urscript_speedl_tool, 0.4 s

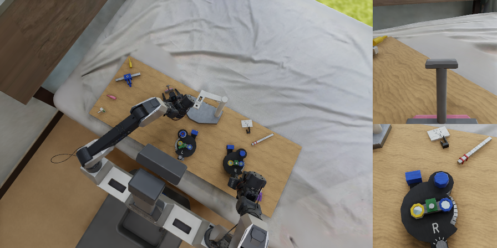R 252 1031 -15, 11 91 40, 97 0 -26, 34. L -92 1197 469, -33 46 82, 93 0 37, 71. Camera 1229, 0 97 23, 100 0 0

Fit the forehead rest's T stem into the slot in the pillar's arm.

speedl(in_tool([0.000, 0.000, 0.000, 0.00, 0.00, 0.00]), a=5) # right
rq_move(169) # right
speedl(in_tool([0.001, 0.001, 0.020, -0.01, -0.02, 0.00]), a=5) # left
rq_move(170) # left
